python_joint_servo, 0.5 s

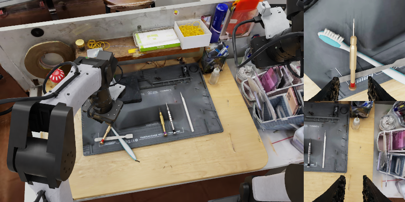R joints -12 77 99 -83 -6 -13, 281 -284 313, 49 0 -87, 2 -100 1, 21. L joints -21 108 81 -63 0 9, 320 114 67, -2 0 -100, -52 -85 1, 33. Camera -105 56 813, 53 -11 -84, -19 -98 0
right.servo_j([-0.217, 1.347, 1.730, -1.450, -0.099, -0.219])
right.gripper.move(0.021)
left.servo_j([-0.370, 1.891, 1.406, -1.097, 0.003, 0.164])
left.gripper.move(0.033)

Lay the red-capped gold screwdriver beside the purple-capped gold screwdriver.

right.servo_j([-0.217, 1.352, 1.730, -1.450, -0.099, -0.219])
left.servo_j([-0.357, 1.887, 1.288, -0.983, 0.002, 0.187])
left.gripper.move(0.026)
